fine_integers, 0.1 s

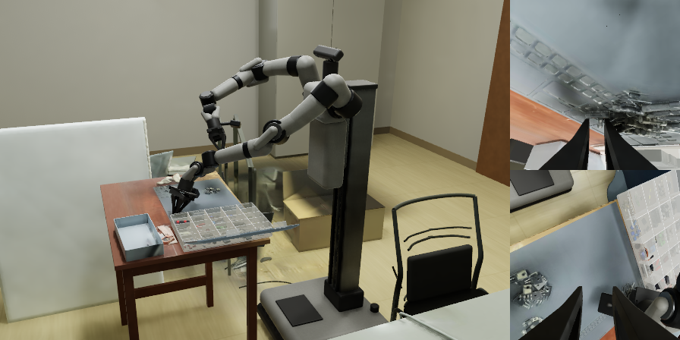R 382 -177 200, -10 56 -82, 36 79 49, 24. L 611 -37 14, 43 20 -88, -68 71 -18, 12. Camera 911 1702 823, -32 -88 -34, -94 34 0
38182,-17676,20027,-4803,-27829,-8271,2420,61095,-3676,1439,-10439,24327,136,1217

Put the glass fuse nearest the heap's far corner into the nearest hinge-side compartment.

38185,-17661,20033,-4811,-27842,-8245,2433,61076,-3624,1435,-10471,24372,77,271
